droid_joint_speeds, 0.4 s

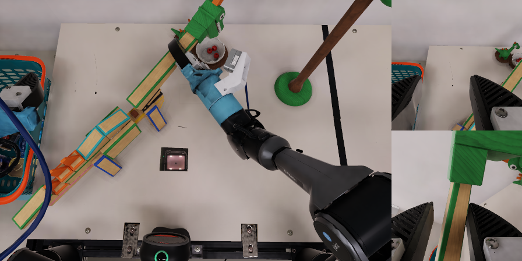R joints 32 110 -52 -1 -53 65, 451 18 172, 82 57 -1, 24 -37 -90, 34. L joints -20 55 -68 19 56 -21, 295 258 322, 82 0 -57, 1 -100 0, 53. Camera 117 -22 690, 28 1 -96, 1 -100 0

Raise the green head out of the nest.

[0.09, -0.06, 0.02, -0.04, -0.17, -0.51, 0.67, 0.00, 0.00, 0.00, 0.00, 0.00, 0.00, 0.43]
